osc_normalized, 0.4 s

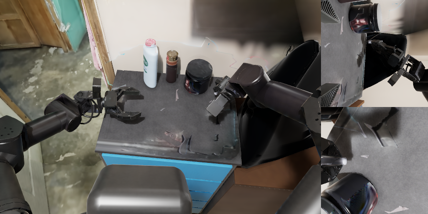R 656 -246 75, 56 6 -83, 46 81 37, 13. L 548 74 91, 17 -97 -14, -99 -17 0, 103. Camera 0 -48 867, 57 5 -82, 10 -100 0

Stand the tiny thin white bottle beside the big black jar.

[0.393, -0.165, -0.157, -0.471, -0.252, 0.262, 1.00, 0.000, 0.000, 0.000, 0.000, 0.000, 0.000, -1.00]
